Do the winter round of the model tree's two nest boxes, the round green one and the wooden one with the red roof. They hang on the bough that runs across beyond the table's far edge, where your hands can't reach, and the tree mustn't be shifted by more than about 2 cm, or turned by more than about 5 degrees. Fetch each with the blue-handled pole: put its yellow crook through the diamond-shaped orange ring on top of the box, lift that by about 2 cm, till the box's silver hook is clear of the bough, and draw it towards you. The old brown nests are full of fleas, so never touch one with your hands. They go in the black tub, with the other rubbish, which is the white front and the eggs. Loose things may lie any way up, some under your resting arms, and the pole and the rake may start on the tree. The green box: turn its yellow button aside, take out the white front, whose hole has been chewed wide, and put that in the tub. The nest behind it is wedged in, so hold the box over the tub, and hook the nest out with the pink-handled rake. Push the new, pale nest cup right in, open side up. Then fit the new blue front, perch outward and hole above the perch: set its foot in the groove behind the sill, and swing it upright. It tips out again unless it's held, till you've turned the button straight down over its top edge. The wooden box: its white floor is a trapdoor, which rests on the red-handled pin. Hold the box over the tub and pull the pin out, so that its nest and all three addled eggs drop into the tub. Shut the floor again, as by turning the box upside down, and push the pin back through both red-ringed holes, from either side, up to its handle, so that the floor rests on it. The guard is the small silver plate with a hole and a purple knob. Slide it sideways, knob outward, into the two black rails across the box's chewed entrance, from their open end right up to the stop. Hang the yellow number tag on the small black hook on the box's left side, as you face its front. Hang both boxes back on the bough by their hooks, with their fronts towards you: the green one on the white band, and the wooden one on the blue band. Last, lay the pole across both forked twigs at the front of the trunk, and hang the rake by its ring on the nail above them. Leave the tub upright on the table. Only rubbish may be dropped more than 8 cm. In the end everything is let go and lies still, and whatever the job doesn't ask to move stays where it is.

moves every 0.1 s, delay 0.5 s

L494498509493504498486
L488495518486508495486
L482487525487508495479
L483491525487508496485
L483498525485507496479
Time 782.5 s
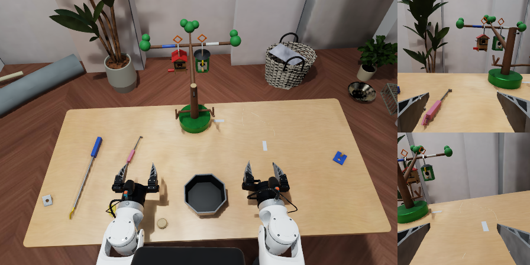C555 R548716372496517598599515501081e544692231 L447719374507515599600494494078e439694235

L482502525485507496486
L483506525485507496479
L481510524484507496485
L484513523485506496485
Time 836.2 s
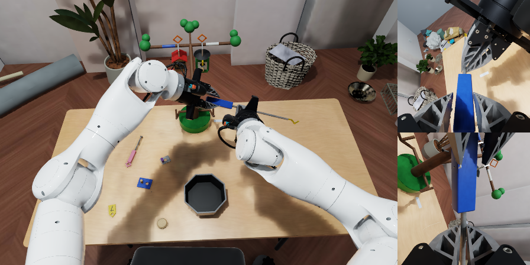C555 R528679402490546588530417547003e593652294 L512673401576562520481551416022e427644319

R501501499500500500514
R501502499 L500498500
R501502500 L500498500
R502501500
hold
R502494487
R503487475
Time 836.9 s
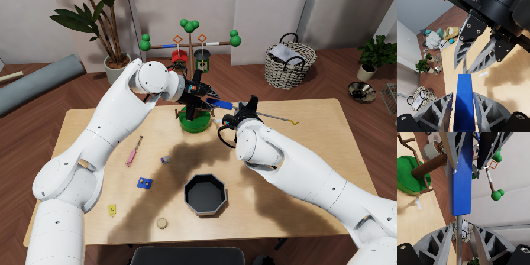C555 R527679402489546588529417547022e593652294 L513674400576562519480550416022e427644319

R504489472500498503500 L493498504506495502490
R506495473499497506500 L487498507512489504490
R510505476498496511511 L486501504513488505490
R512512479497494516511 L488501501513489505490
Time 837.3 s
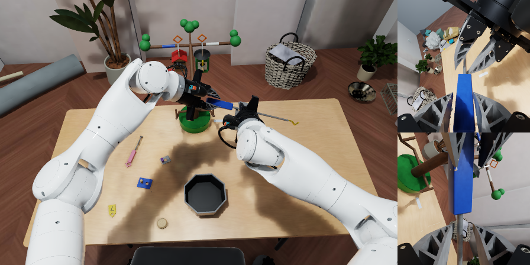C555 R529678399490546588529417547022e596652291 L512674400576562519480550416022e425645318

R516518480496493516514 L487500502513489505490
R517517481496494516509 L487501502512489505490
R517518480495494515513 L487501503512488505490
R517518480495493515509 L487501503513488506490
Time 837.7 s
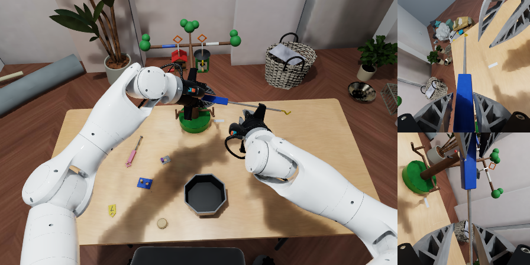C555 R530676390481545587535420549027e602650283 L507673404569561538489561422022e419647315

R518519481494493515513 L487501503512488506490
R518520481493494514509 L487501503512488506490
R518520481492494513513 L486501504512488506490
R517520481492493513509 L487502503511488506490
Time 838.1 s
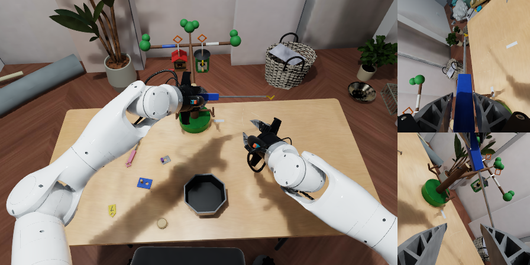C555 R535683380457542580549436559046e610646267 L500672407553555565499577436022e412651311

R518519482492492513512 L487502503511487506490
R518521481491492513509 L489501503512488506490
R518521481490493513510 L490501503511488507490
R517521480490492513506 L488502504511487507490
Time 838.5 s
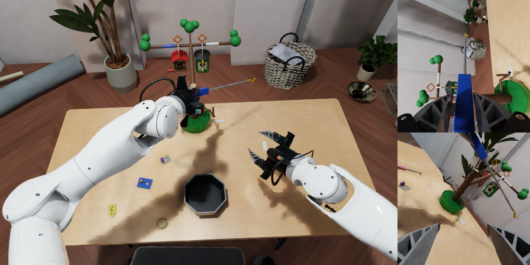C555 R540689373442537572554451569061e613641261 L494671410537546581503586450022e411653309

R515519483491493511500 L490501504510488506490e517517499
R513517487492494508500 L491504503507490505490e519525494
R509513489493495507500 L493504502505492503490
R505508494496498504500 L495504501502496501490
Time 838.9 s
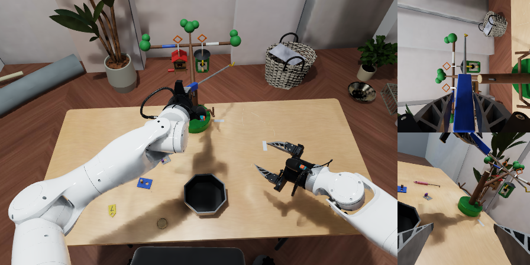C555 R545695364426531560553472580076e614639258 L487670412515532593503594467022e413657308

R504506495497498503500 L497504501502496501490
R503506493497496504500 L496500502504495502490e514516493
R505507495497497504500e496511500 L498505501502496501490
R504505496497498504500 L496504501502497501490
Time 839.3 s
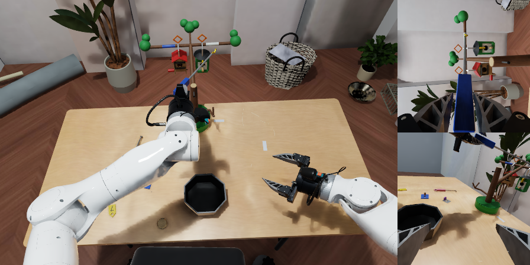C555 R550701358416526548547488588078e613642259 L482669414498520598499598480022e419663307

R504504496497499504500 L496501501503496501490
R504504496498498503500 L497501501502496501490e513512494
R503504496498497503500 L498503501501497501490
R502502498 L499502500
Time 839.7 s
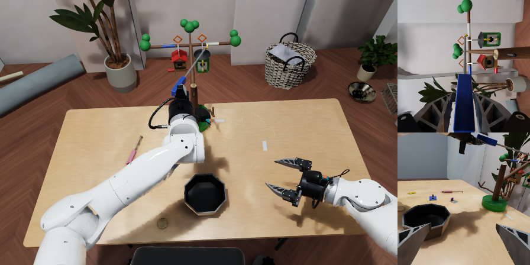C555 R551703355413524543543494590078e612645260 L480669415492515598498599484022e424669305

L500501500e507507495
Le507507495
L501503499
L502501499
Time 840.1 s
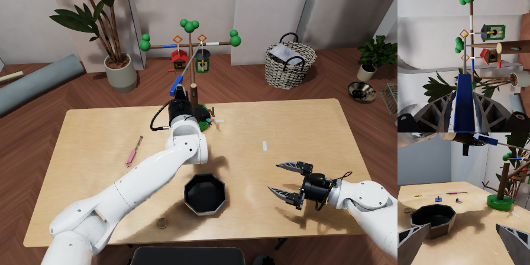C555 R553705353410521539540500592078e611648260 L478669416486511598497599488022e428672303

L502501499
hold
hold
hold
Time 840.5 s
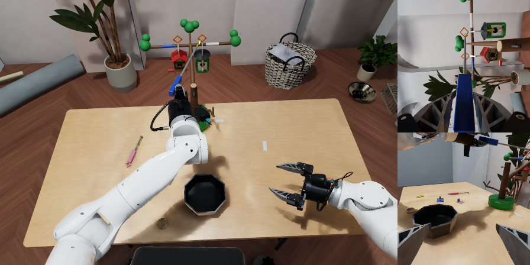C555 R553705353410520539540500592078e611648261 L478669416486511598497599488022e429674302

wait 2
L501500503
L502500506501500499490
L501501508e516509495
L501502507e517511493
L500506506
L499503507
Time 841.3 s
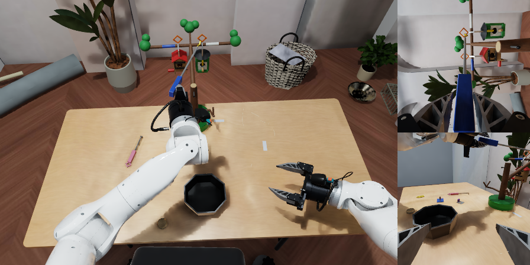C555 R553705353410520539540500592078e611648261 L479669416487511599497599489022e431675301

L500501505
L500499505e516507494
L501499506e519508493
L500505506
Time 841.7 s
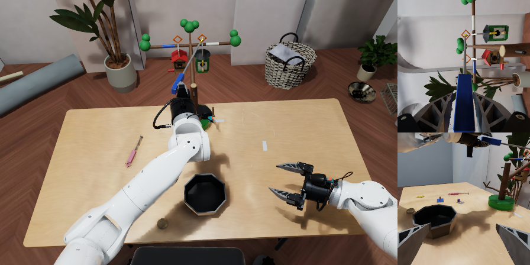C555 R553705353410520539540500592078e611648261 L480670419487510599497599489022e436677300

L499501507
L501498508
L501497508e514501500
L501495504e514503497
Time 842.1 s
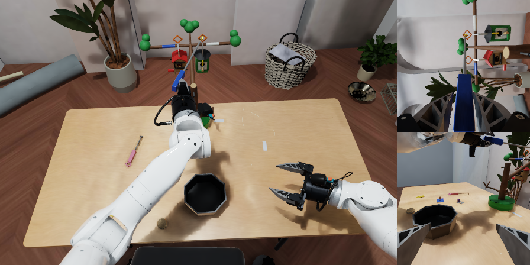C555 R553705353410520539540500592078e611648261 L481670421487510599497599489022e440678300

L499497501
L498495500
L500492500
L500490500
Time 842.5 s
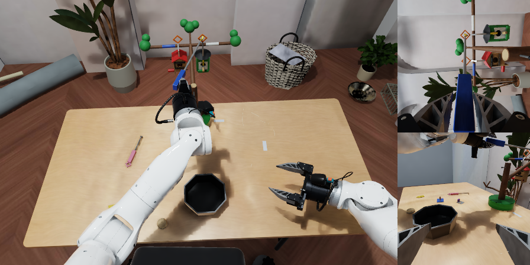C555 R553705353410520539540500592078e611648261 L481668424487510599497599490022e443678299

L499490500e507501498
L498490500e508502497
L499493500
L499492500
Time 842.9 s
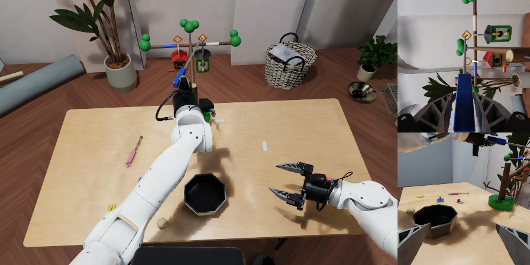C555 R553705353410520539540500592078e611648261 L482667424487511598498599489022e446679299

L500490500
L500488500
L500489500
L500492498e506503497
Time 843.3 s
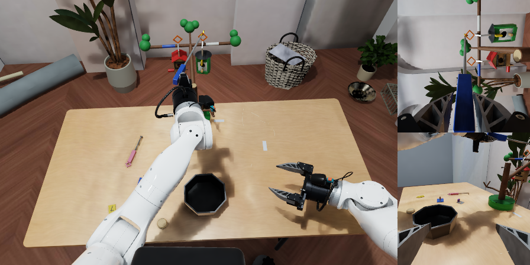C555 R553705353410520539540500592078e611648261 L481664423486511598497599488022e447679299

L499495495e506505494
L500500492
L500499494
L500498494
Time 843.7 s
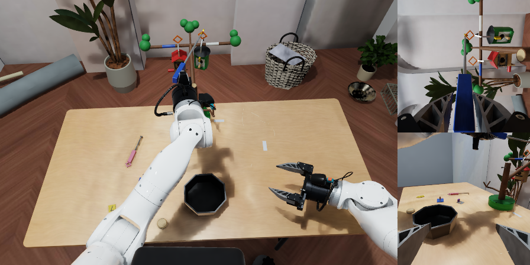C555 R553705353410520539540500592078e611648261 L481662423486512598498599488022e448679299

L499499493
L499499493
L500498494e504505494
L500499494e505505493
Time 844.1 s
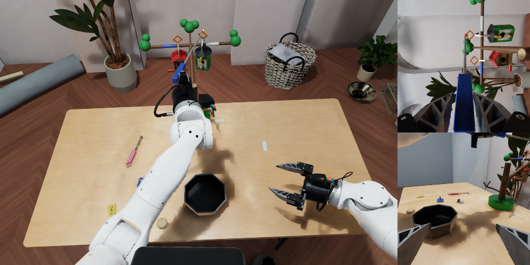C555 R553705353410520539540500592078e611648261 L482661421487511598498599489022e448680297

L501500493
L500499493
L500498494
L499499494
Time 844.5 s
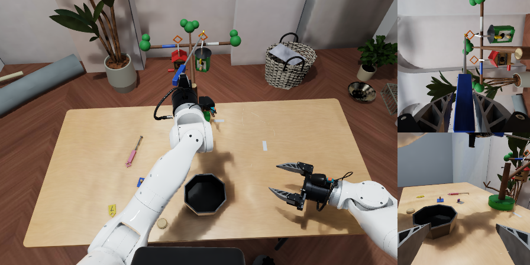C555 R553705353410520539540500592078e611648261 L481660418486511598497599489022e448681295

L499499493
L500499492e504505493
L500499493e505505493
L501500497
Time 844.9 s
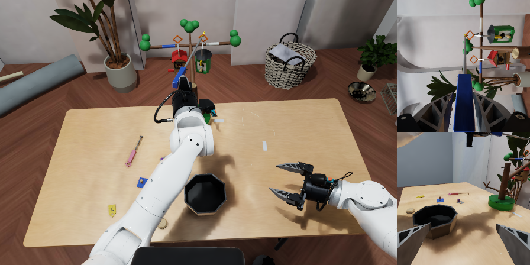C555 R553705353410520539540500592078e611648261 L482661415487511598498599489022e449683293

hold
L500498500
L499498500
L499498500
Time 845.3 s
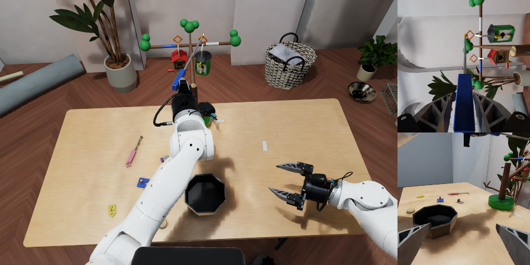C555 R553705353410520539540500592078e611648261 L482661413486511598497599489022e449684291

hold
hold
hold
hold
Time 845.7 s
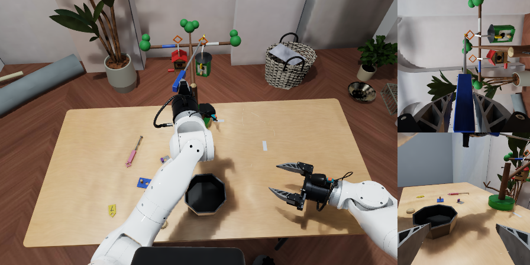C555 R553705353410520539540500592078e611648261 L482661413486511598498599489022e450685290

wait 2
L497497499501503500490
L494495498501506501490
L490496493501508501490
L490497488501509501490
L486495485501512501490
L483494484501515502490
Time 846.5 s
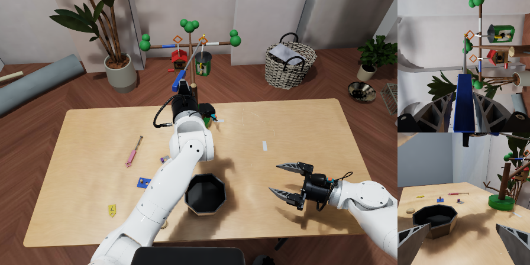C555 R553705353410520539540500592078e611648261 L482660413489510599497599490022e447685290

L479494480502516502490
L479496477503517501490
L478501475504516500490
L478507475504515499490
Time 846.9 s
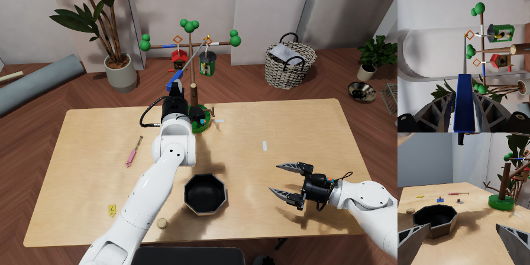C555 R553705353410520539540500592078e611648261 L477657408507508599493599492022e435688284

L479513476504514498490
L478515477504513497490
L480520476504513496490
L479524476505512495490
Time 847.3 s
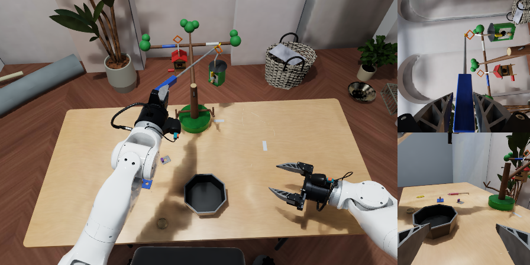C555 R553705353410520539540500592078e611648261 L470655400529504596491600499022e421688275

L480527476504511495490
L481526477503511496490
L483523477502511497490
L483522476502510497490
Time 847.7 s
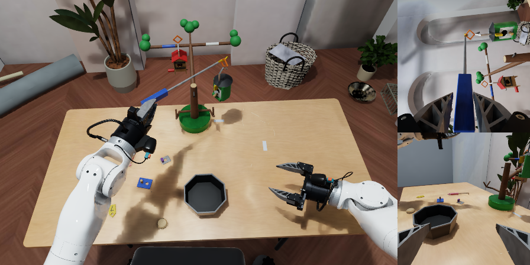C555 R553705353410520539540500592078e611648261 L462660388552492585498599511022e408686260

L485519475501509497490
L486519475500509499490
L487515475501509500490
L488514475501508500490
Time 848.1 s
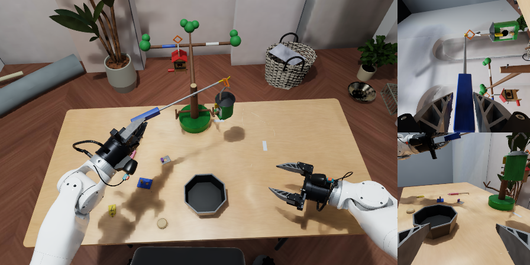C555 R553705353410520539540500592078e611648261 L456668378565483574506598517022e401683251

L489513473501508500490
L490513472501508500490e480479492
R488498499499494498500 L491513473500507500490e477475494
R476496498499488495500 L494516471499508501490
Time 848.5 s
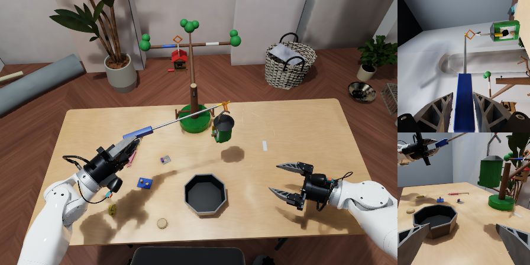C555 R553705353410520539540500592078e611648261 L452673368574481564510598519022e397679247

R470492499500486495500 L495513476500507500490
R470492499500486496500 L495509484500504500490e487483500
R473493499500487496500 L496506488500503500490e485480502
R478494500500489497500 L498507488
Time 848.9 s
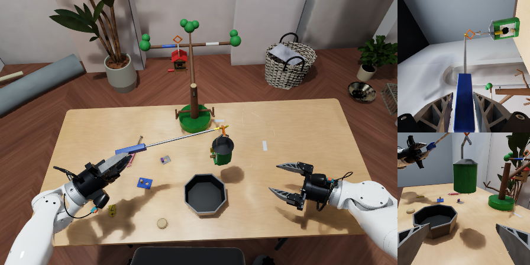C555 R551706352409522536537501593078e610649262 L448677357581479554512597521022e391673244

R482495500500491498500 L498506491499501500490
R490497500500496499500 L499503495
R493498500500497499500 Le492489505
R492499499500495498500 Le490487507
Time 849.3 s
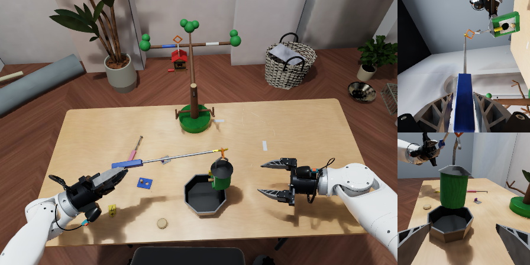C555 R540703352406529517518500598078e608652268 L446680349586478547513597521022e386667243

R490498500500495498500
R492498501500497499500
R493499500500497499500
R493499499500496498500
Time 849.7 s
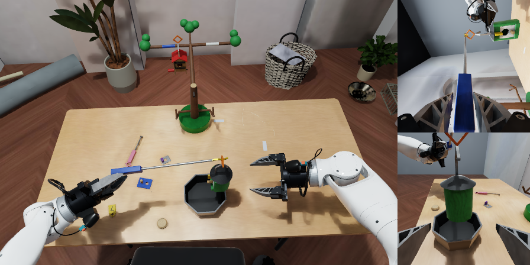C555 R534702351405531507508500600078e605654273 L446681347586479546513597521022e384664243

R493499499500496499500 Le495492505
R496499500 Le494491506
hold
hold
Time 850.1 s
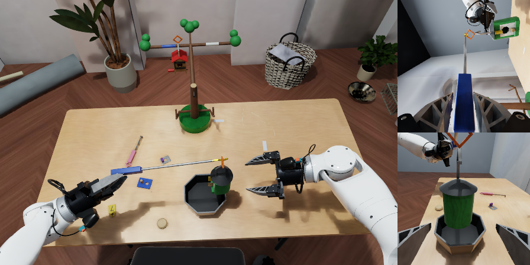C555 R531701351406533502502500600078e604654275 L446681346586479546513597520022e382661245

hold
hold
hold
hold
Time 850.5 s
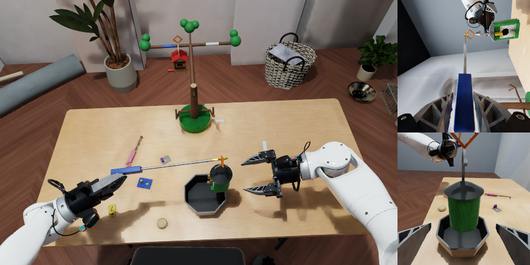C555 R529701351406533500499500600078e603655277 L446681346586479546513597520022e381660245

hold
hold
hold
R493502500500499499500
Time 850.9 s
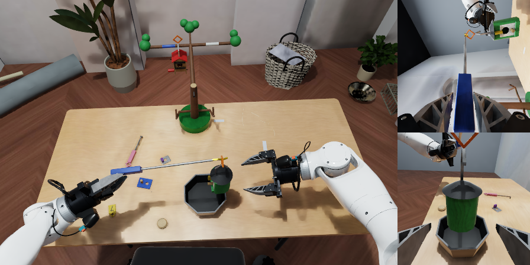C555 R529701351406533500499500600078e603655277 L446681346586479546513597520022e381660245

R485504500
R480503500500498500500
R481503500
R480504500
R481506499
R482505498
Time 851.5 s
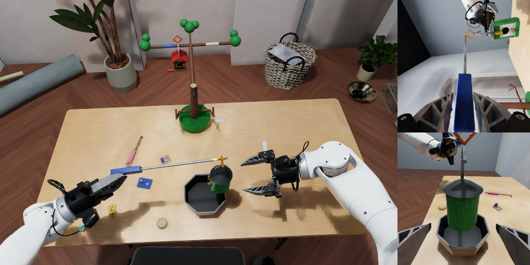C555 R527702351406535499499500600078e602655278 L446681346586479546513597520022e381659245

R489503498
R491503498500499500496
R491504499
R491503500
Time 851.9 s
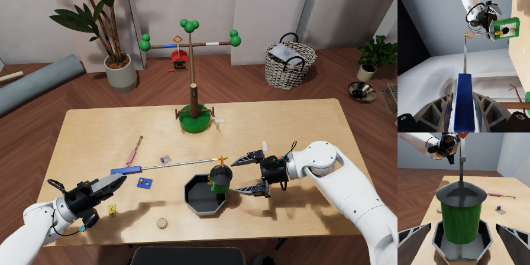C555 R519704352406535498497500600078e600657280 L446681346586479546513597520022e381659245

R493502500
R493502500
R492502499
R492502499
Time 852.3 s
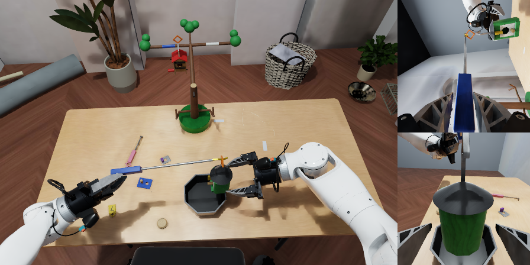C555 R515706351406535496496500600075e598659281 L446681346586479546513597520022e381659245

R495501499500500501460
R497500499500500501460
R499500500500500500460
R499500500500500500460
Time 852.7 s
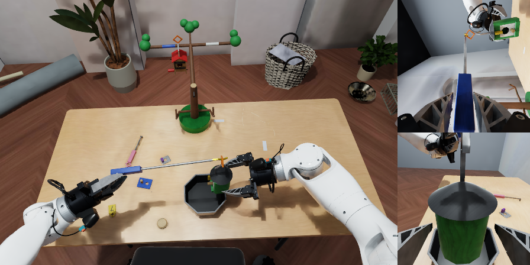C555 R512706351406535497496500600075e597660281 L446681346586479546513597520022e381659245

R499500500500500500460
R499500500500500500460
hold
hold
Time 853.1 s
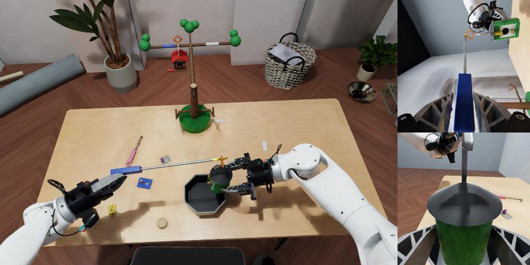C555 R512707351406535497496500600056e597660282 L446681346586479546513597520022e381659245

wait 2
L500506500
L500513500
L497514501
L494511501
L492507500
L493505499e496495504
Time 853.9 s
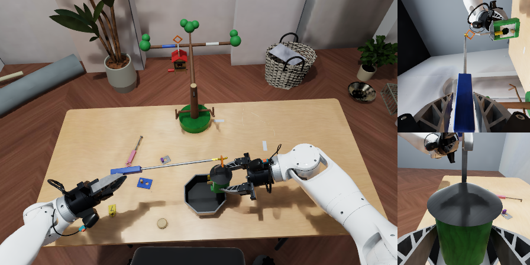C555 R511707351406535496496500600056e597660282 L446682347586479546513597520022e381660246

L492504500e495493505
L492504500
L483505500
L475507499498500501490
